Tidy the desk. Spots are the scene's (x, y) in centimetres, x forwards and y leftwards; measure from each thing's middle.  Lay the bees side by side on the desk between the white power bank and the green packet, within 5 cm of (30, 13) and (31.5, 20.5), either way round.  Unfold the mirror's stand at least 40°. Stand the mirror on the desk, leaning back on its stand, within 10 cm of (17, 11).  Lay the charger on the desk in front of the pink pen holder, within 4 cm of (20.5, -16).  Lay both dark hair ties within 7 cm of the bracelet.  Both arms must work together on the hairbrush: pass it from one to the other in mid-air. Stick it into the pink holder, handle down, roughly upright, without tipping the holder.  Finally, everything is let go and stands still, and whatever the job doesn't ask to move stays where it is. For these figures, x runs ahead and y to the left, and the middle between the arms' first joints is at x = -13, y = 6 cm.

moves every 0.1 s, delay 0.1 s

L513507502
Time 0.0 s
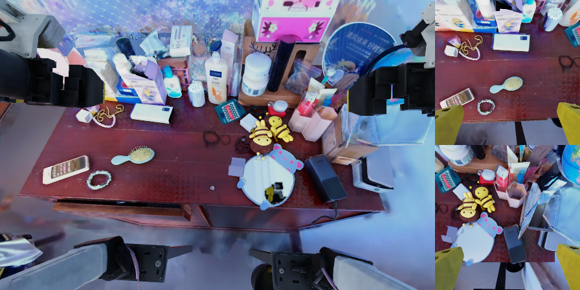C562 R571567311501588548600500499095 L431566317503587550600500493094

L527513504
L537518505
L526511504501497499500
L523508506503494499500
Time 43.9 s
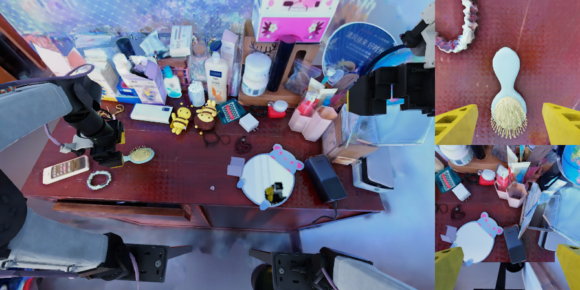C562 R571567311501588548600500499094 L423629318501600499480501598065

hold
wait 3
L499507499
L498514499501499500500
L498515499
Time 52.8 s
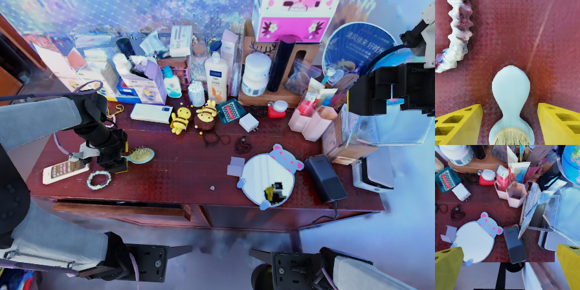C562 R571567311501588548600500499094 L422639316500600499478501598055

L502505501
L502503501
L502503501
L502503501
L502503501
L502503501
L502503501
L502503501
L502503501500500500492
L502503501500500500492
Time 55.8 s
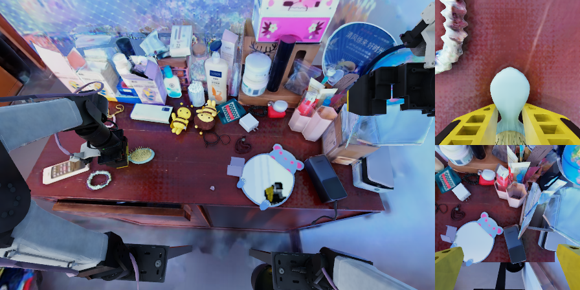C562 R571567311501588548600500499094 L422640316500600499478501598024

L501453502
L503445502
L503451500
L516457499500502497490
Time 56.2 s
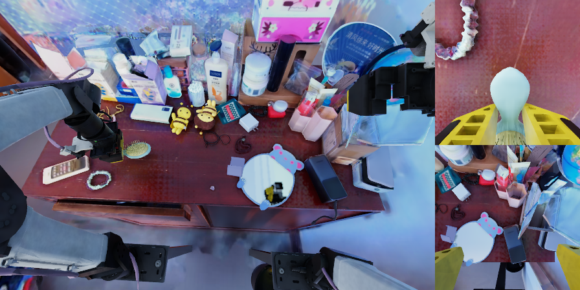C562 R571567311501588548600500499094 L422630318500600500478500598024

L528462497498504494490
L530468498498504493490
R494503502501495501500 L536470501499505491490
R488506505502490501500 L541475501499505489490
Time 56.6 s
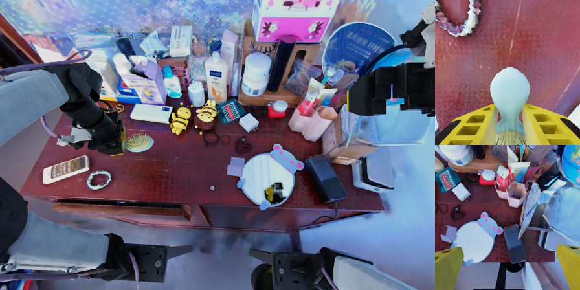C562 R571567311500588548600500499094 L428622319503600499483502598024

R482509507502486502500 L548476503500506488490
R484506506503488501500 L537481502500504490490
R482504507505486502500 L537482503499503489490
R482504507505485502500 L539482504499503489490
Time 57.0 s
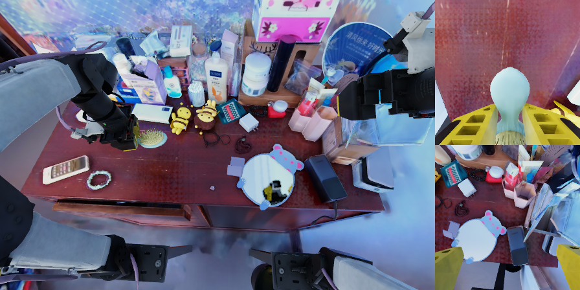C562 R568570313495588547600501509094 L440617320511599498490503599024

R478505508505483502500 L546480506498504488490
R482503507505486502500 L538483503499504490490
R481503507505486502500 L538483502498504489490
R481504507505485502500 L540483502498504488490
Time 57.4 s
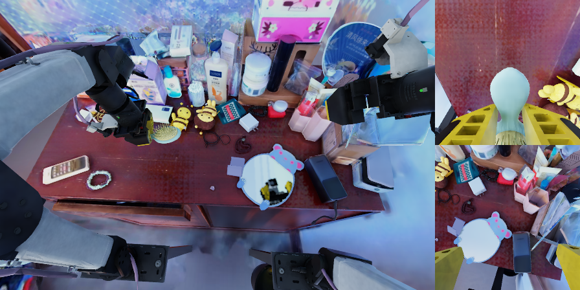C562 R563573314487587548598503521094 L451614322519598496496504600024

R478505508506482503500 L546480505498505487490
R482503506505486502500 L539482503499504489490
R482503506505485502500 L539482501498503489490
R480504507505484503500 L540481501497503488490
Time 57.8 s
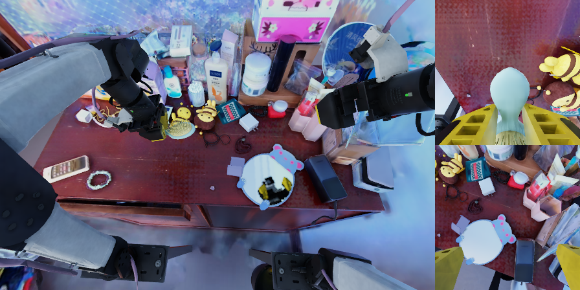C562 R559575316480586548594504533094 L462612324526596494503505600024

R477507507505482503500 L547480504497505487490
R481506506504486503500 L538482502498504489490
R481506506504485503500 L540482500498504489490
R482506507504484503500 L541480500497504488490
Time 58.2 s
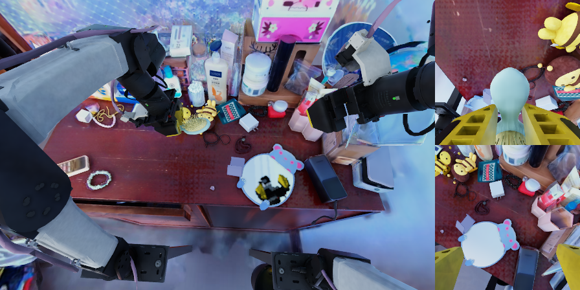C562 R554576317472584548589503545094 L473610326534594492509506599024

R479509508503482503500 L547478504498505487490
R483508506502486503500 L538481502498504489490
R483508506502485503500 L539481500497504488490
R483507505503484504500 L540480500496504488490
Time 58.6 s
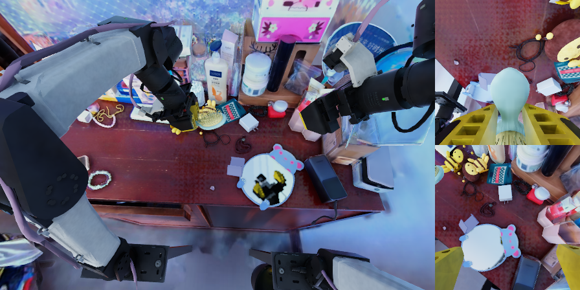C562 R551578319465582546582503557094 L484607328541591489515505599024

R481508505503482504500 L548478502497506486490
R484507504502485504500 L538481499497505488490
R483507503503484504493 L540481497496505488490
R483506503503483504493 L541481498496505487490
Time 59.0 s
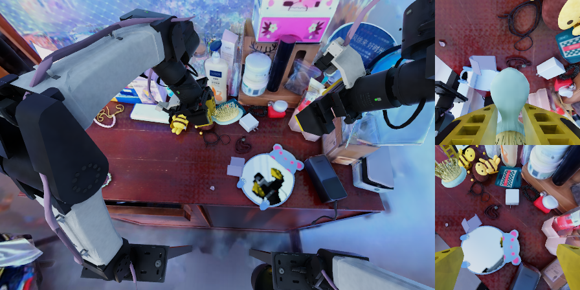C562 R547580321458580543574503567093 L495604330547587486521505598024

R482507503503482504500 L546480501497506486490
R482508503503480504495 L547485498496507485490
R482506502503480504495 L544488495496507485490
R483503501503481504500 L537490494496506486490
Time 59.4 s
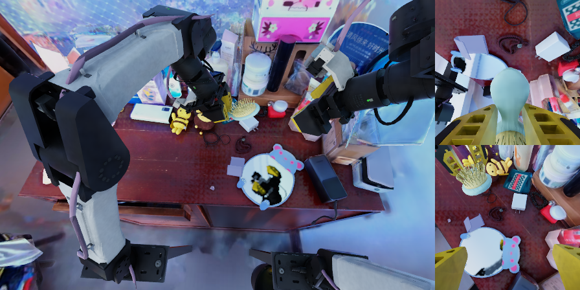C562 R544583322451579538564503577085 L507603332554582481527504596024

R485500500503485504500 L528489496497505488490
R487497499503486504500 L525489499499504488490
R488497498502487504500 L523490499500504488490
R488497498501488504500 L522491498500505488490
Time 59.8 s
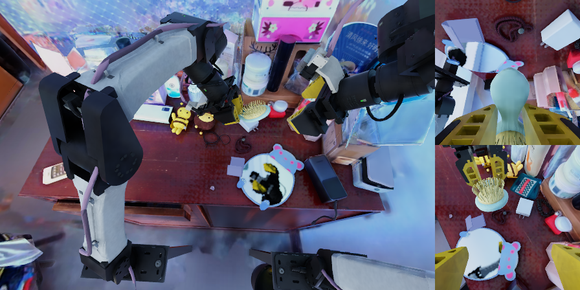C562 R542584323446577533553501585084 L513604331559578477531505595024

R488499497500490504500 L521493497499505489490
R489499497500491504500 L519494497499505490490
R489498497500491504500 L518493497500505490490
R490498497500492504500 L518490497501504490490
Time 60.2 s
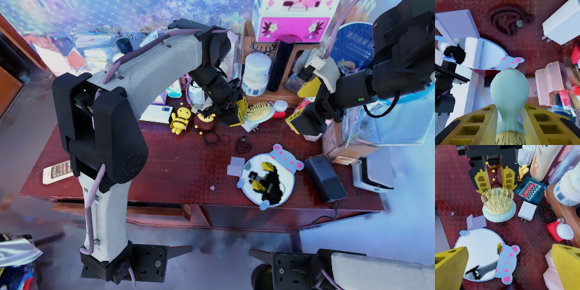C562 R541585324443576530546500589084 L517606331561574474534505594024

R490498497500492504500 L518490497501504490490
R491498496499493504500 L515490497500504491490
R491497497499495504500 L512491496499503493490
R492497497498496504500 L509491496499503494490
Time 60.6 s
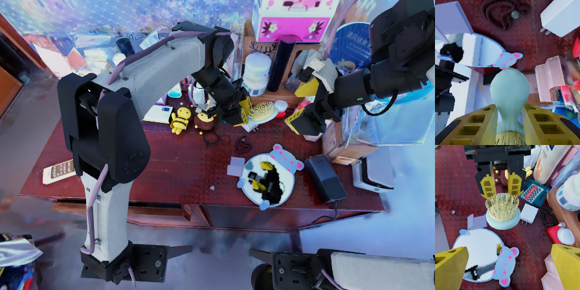C562 R540585324441576528542499591084 L519606331564572474536502593024

R492497496498497504500 L509489497500502494490
R493497496498497504500 L509488497500502494490
R493497496498497504500 L509488497500502494490
R493497496498498504500 L509488496499502494490
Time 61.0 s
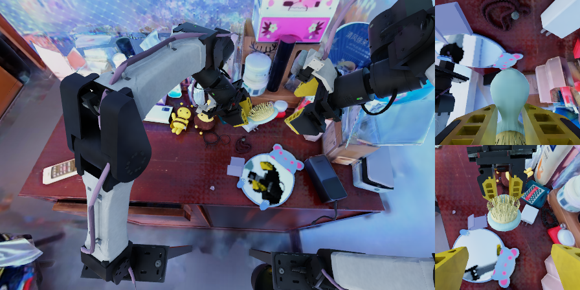C562 R540585324441576528541499591084 L519607331564572473536503593024

R493497497498498504500 L508488496499502494490
R493497497498498504500 L508488496499502494490
R494497497498498504500 L508489496499502494490
R494497497498498503500 L508489496500502494490
R494497497498498503500 L508489496500502494490
R494497497498498503500 L508489496500502494490
R494498497498498503500 L508489495499502495490
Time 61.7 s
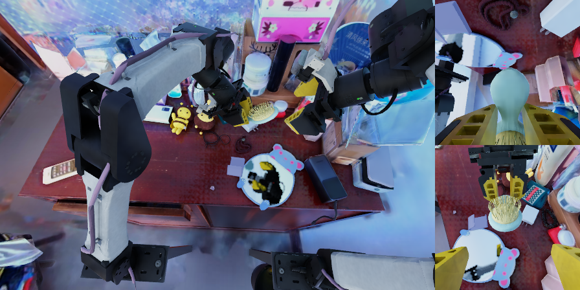C562 R539585324440575527541499591084 L520607331564572474536502593024

R494498497498498503500 L507489495499502495490
R494498497498498503500 L507489495499502495490
R495498497499498503500 L507489495499502495490
R495498497499498503500 L507489495499502495490
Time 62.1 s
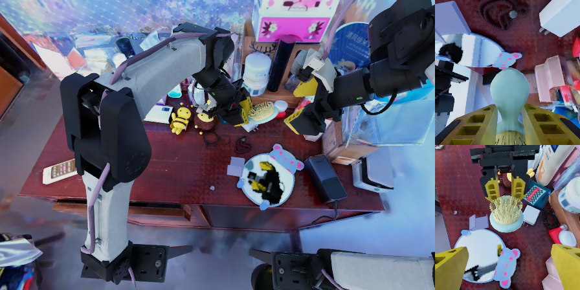C562 R539585324440575527540500591084 L520607332564572474536502593024

R495498498499498503500 L507489495499502495490
R495498498499499503500 L507490495499502495490
R496499498499499502500 L505491497499502496490
R496499498 L503493498
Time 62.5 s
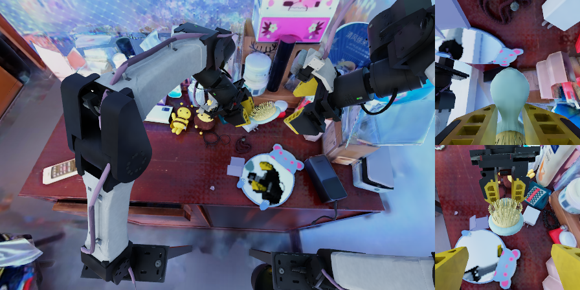C562 R539584324440575527540500592084 L521606330566570472537502593024

R496499498499499502500 L501494500
R496499498499499502500 L501497500
R496499498499499502500 L500498500
R496499498
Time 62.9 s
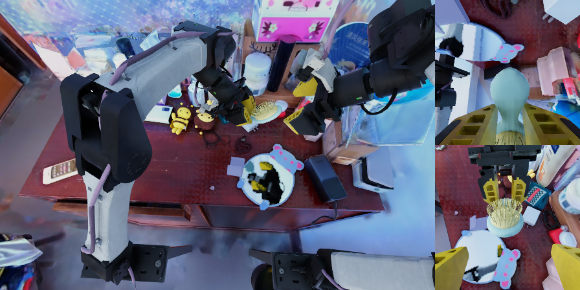C562 R539584324439575527540500592084 L521604330567569472538501592024

R497499498
R498500498
hold
hold
